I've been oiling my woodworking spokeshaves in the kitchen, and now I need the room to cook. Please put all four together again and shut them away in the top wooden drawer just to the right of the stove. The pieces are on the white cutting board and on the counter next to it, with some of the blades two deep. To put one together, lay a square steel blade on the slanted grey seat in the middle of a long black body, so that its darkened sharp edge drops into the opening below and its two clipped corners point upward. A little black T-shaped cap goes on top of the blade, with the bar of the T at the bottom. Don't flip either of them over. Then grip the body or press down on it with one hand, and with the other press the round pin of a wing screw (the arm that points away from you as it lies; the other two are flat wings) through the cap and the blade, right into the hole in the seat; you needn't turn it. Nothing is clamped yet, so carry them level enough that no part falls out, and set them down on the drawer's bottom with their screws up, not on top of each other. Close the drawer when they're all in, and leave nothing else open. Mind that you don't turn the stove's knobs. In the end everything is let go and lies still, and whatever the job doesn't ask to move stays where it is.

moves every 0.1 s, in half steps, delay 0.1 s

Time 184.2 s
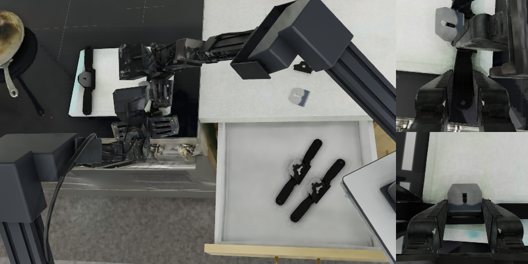C567 R431705354440580507494487599044 L438707342495569572600501506024

R506504496487500499500
R506506501486502498500
R504506500483500499500
R506508505483500499500
R506506505483502499500
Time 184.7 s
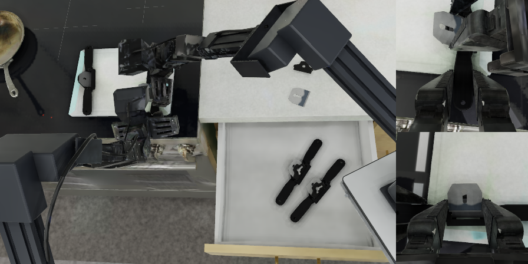C567 R431705353440580498493497600044 L438707342495569572600501506024

R507506508490502498500
R507504508
R507504510
R506504507
R506504507
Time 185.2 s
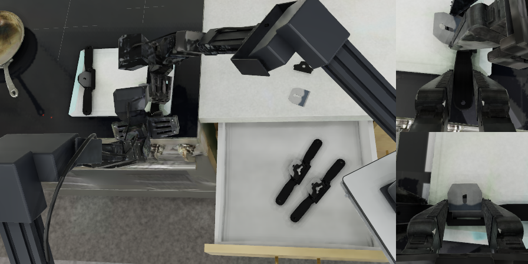C567 R431705353441580495493501600044 L438707342495569572600501506024

R508506506
R506504507
R508506506
R506504505
R506502505
R506504505
R506504505
R505502504
R505502504
R505504504
R505502504
R505502504
R505504504
R505502504
R505502504
R504502502
R504502502
R504502502
R503502503
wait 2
R504502502
hold
R503500503
R501500507
R501500507
R502502505
R502502505
